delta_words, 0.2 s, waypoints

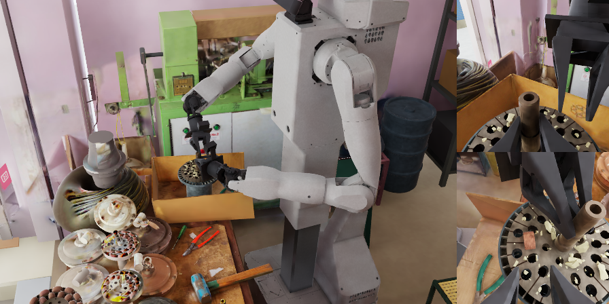R -98 1165 1691, 25 64 -73, -93 -4 -36, 27. L -114 1155 1633, -63 14 76, 77 0 64, 16. Camera 1391, 0 56 83, 100 0 0

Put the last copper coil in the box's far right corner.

R right 4 up 2 near 13 tipnear 2 ccw 2 open 1 L right 0 tipaway 0 close 16
